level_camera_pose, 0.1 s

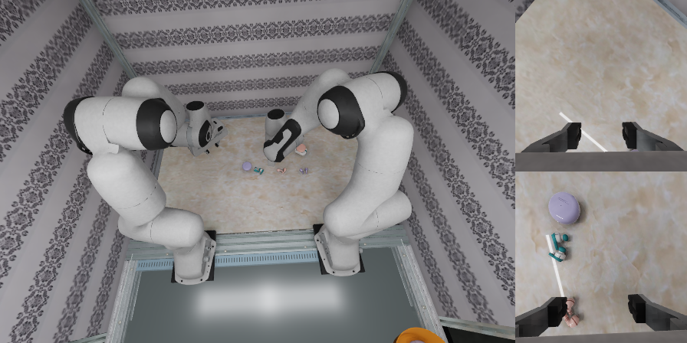R 42 910 614, -1 100 -1, 17 1 98, 66. L -267 859 626, 0 100 0, 73 0 68, 47. Camera 981, -4 87 49, 100 5 0
R510727404499600499517501598066 L433715407500600500573500568047

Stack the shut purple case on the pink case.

R501731403500600499518501598068 L433715407500600500573500568048
